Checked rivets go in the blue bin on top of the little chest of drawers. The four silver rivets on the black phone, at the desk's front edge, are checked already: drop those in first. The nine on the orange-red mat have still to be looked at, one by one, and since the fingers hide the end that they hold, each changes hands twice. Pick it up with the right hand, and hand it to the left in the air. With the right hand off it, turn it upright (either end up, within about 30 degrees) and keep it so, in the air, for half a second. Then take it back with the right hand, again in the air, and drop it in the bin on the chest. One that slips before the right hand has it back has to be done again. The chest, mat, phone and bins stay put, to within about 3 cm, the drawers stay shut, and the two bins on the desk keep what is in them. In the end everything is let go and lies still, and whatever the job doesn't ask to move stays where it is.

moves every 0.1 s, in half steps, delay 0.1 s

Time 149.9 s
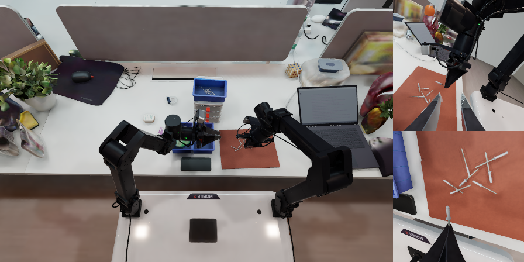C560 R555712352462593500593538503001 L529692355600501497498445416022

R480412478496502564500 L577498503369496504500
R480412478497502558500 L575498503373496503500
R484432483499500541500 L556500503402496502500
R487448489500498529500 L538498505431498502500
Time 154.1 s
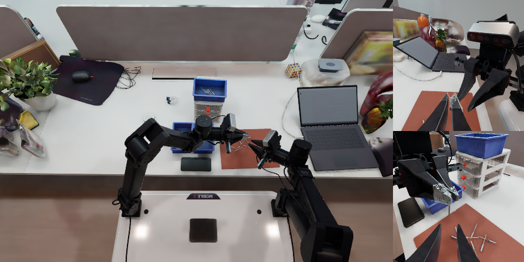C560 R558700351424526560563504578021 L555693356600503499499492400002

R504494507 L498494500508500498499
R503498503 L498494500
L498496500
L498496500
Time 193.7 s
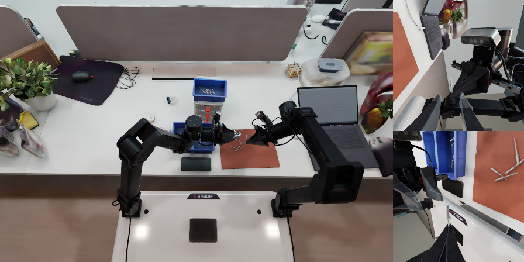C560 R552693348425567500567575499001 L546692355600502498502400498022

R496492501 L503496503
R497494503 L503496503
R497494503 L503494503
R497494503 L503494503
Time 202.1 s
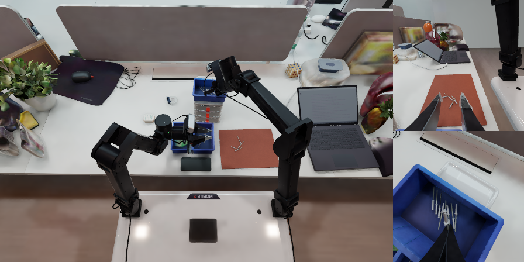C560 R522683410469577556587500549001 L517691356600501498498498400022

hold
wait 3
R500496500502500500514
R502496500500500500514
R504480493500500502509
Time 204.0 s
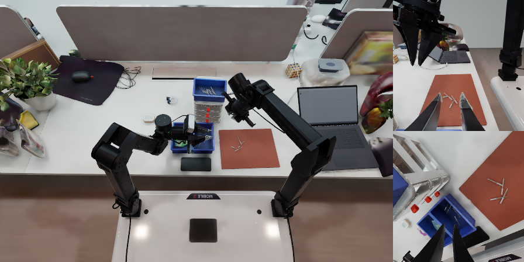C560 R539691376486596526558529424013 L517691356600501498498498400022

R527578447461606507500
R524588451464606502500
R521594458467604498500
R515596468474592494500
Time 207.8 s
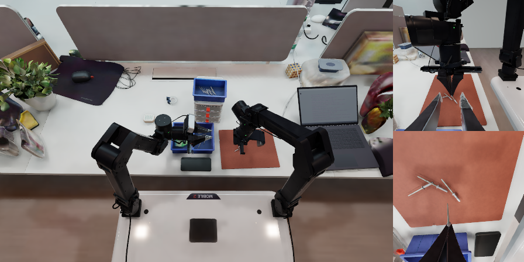C560 R546719358482598500498499400002 L517691356600501498499498400022

R504440481535394545499 L531500499453500501500
R505442478545398545499 L558500501414498501500
R505442476552400545499 L572498502387498502500
R505438476559404544499 L579496502373498503500
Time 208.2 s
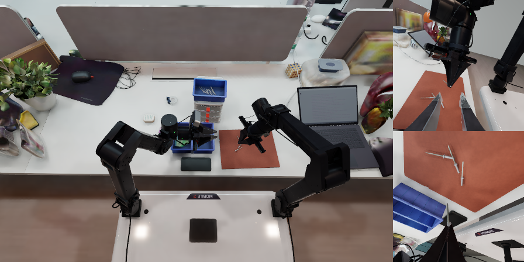C560 R548708355455589500554527420002 L525692356600501498499463407022

R507436476566408544499 L579500504367498504500
R508438473565420542499 L579500504369496504500
R508440472562432539499 L577498503373496503500
R505452476548452528499 L556498503404498502500
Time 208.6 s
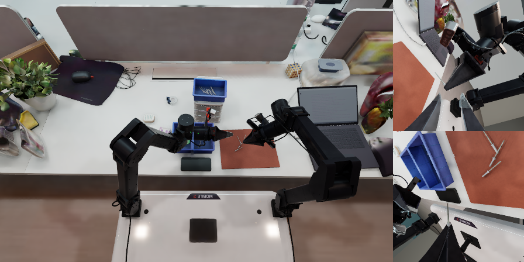C560 R551697350430572501570568478002 L542692356600502498501404472022

R502464483533468519499 L538498504431498502500
R498478492517482512499 L517498502463498500500
R495484497510492508499 L508498500485498499500
R494488501505498505499 L502498501
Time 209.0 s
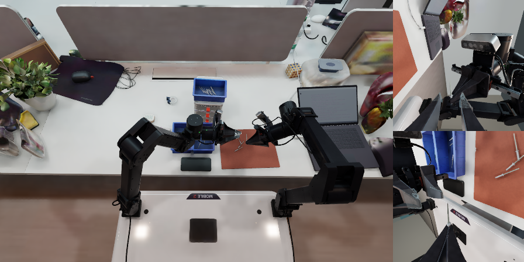C560 R552693347425567499567575496002 L547692356600502498502400501022

R497490503503498505499 L502496501
R497492503 L502494500
R495490503 L502494500
R497492503 L502494500
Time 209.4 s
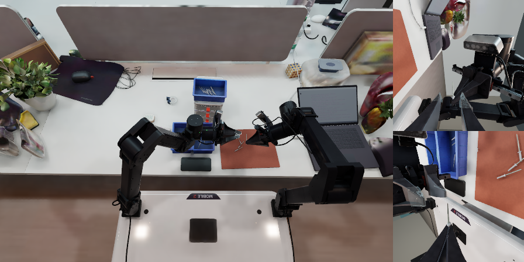C560 R552693347425566499566575497002 L547692357600502499503400502022

R499496502 L500496500
hold
hold
hold
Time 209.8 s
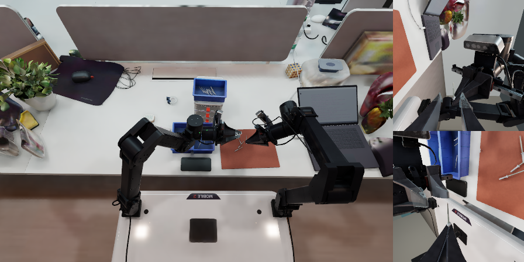C560 R552692348424565500565576498002 L547692357600502499502400502022

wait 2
L510498500
L520498497
L532502497
L536508498
L528508498
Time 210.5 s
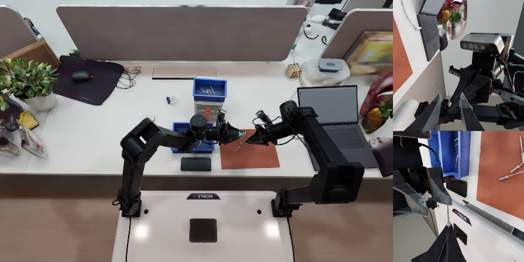C560 R552692348424565500565576498002 L551691356600501499501400501022

L518508500
L509508502499500502478
L504508501497500503478
L502506500499500502492
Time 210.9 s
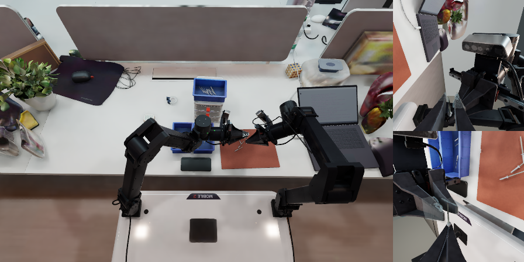C560 R552692348423564500564577498002 L555691356600502499502400501005

hold
R500502498500500498521
R502502500500500498521
R513500501515498503513
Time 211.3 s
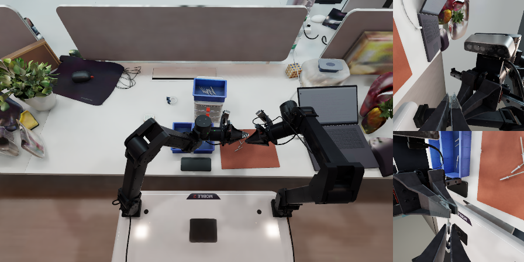C560 R552692348423564500564577498014 L555692356600502499502400501001

R523498501528494508500
R525498502558488513500 L500502502522500499500
R522498505582484518500 L500502502545500500500
R515500511595484513500 L500500500582500499500
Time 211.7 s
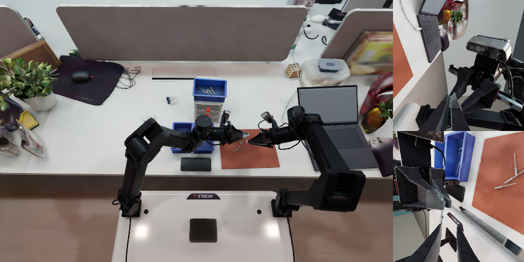C560 R556693347420559512560578518021 L555692356600502499502400494001

R512504516600486506500 L498502500606500498500
R504506518602492497500 L498500500621500499500
R500506518603496491500 L498498500627500497500
R495504522597502484500 L498498500627500497500
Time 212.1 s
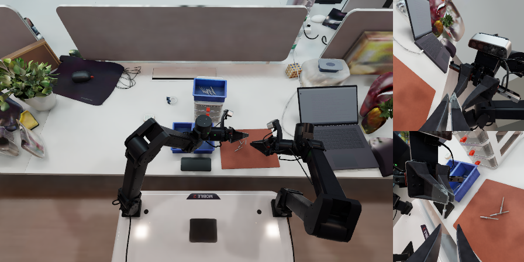C560 R558696348418542538557552564021 L555692356600503499501424435001

R493504524592506479500 L498496500627500497500
R497500523569510480500 L498496500604500498500
R501494520548510485500 L500498500582500497500
R501492514525506492500 L500498500547500499500
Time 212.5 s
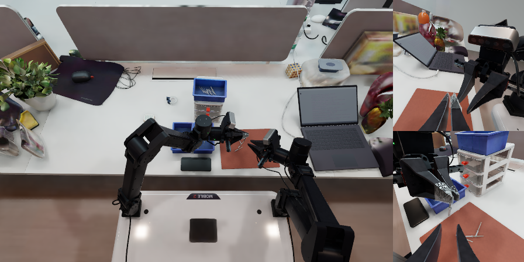C560 R557699351424528558562508578021 L555692356600502499499484401001

R502494508510504498500 L500498500520500499500
R501494506 L498498500506500499500
R501496504
R501496504
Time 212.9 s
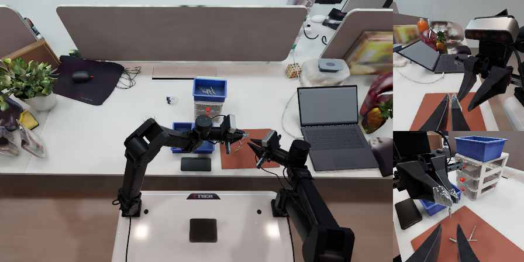C560 R557699352425525561564502577021 L555692356600502499499497400001

R501498504
hold
hold
hold
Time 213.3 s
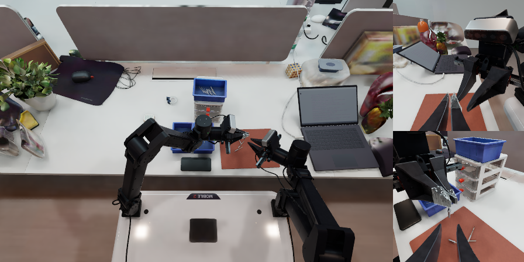C560 R557698352426525562564501577021 L555692356600502499499498400001

hold
R493502506
R484504512
R475506518
R472506523
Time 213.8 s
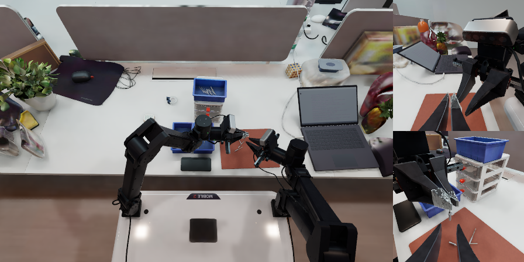C560 R555699353425525561564501577021 L555692356600502499499498400001

R480502519
R489498515
R496498507502502500479
R499498504502500500479
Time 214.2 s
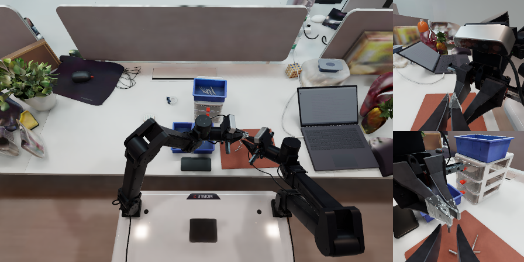C560 R551700356426525562564501577014 L555692356600502499499498400001

R499498502502500500492
hold
L502500500500500500522
L501500498500500500522
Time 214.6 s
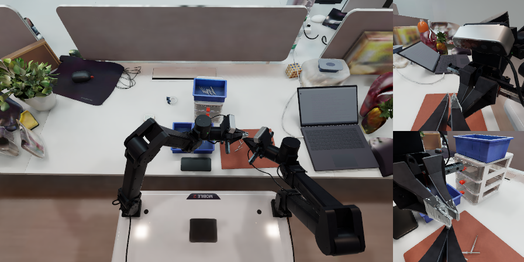C560 R551701357426525562564501576002 L555692356600502499499498400004

L465502500500500500514
L431502502
R494484510500500498499 L390498505
R488470519497502497499 L366498505
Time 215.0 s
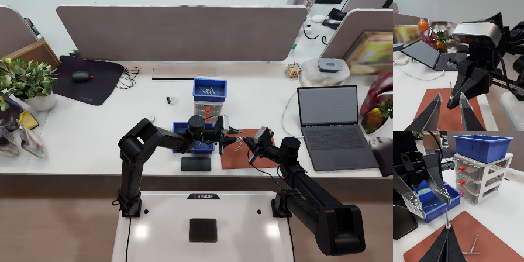C560 R550700357426525562564501577002 L546692356600502499499498400022

R473448543489508490499 L371500501
R461434560482514484499 L385500500
R454430574474520477499 L423502497
R451440579469524474499 L452502495
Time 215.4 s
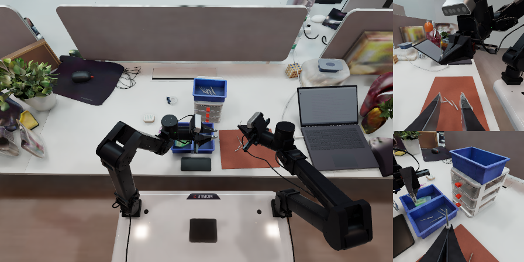C560 R543686366430533563567499575002 L522691357600501500500498400022

R450450584467526473499 L479502497
R448454586465526471499 L491502498
R447464588465524473499
R445474589465524473499
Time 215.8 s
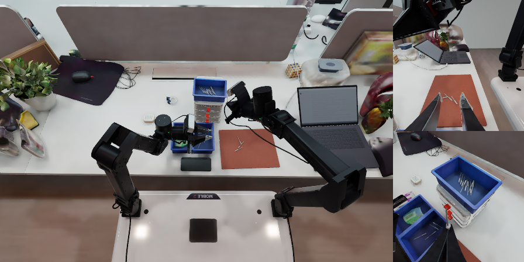C560 R531673385446555564576500565002 L517691356600500499499498400022

R443498591465522475499
R441516592468520479499
R453550572476516485499
R467572553483510490499
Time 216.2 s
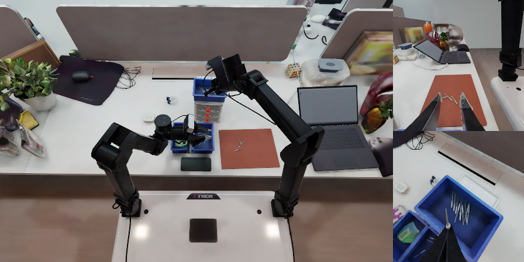C560 R517672405461572558583500556002 L517691356600501499499498400022

R483556531490506494499
R494536518
R499510506
R501500504
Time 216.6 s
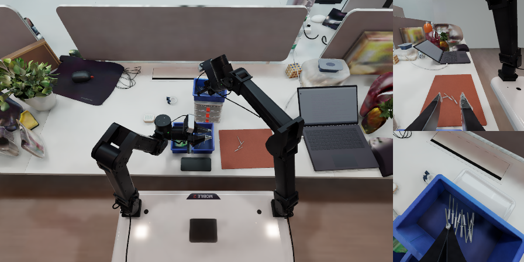C560 R513682410465577554584500554002 L517691356600501499499498400022

hold
hold
R502500501500502500514
R504498501500502500513
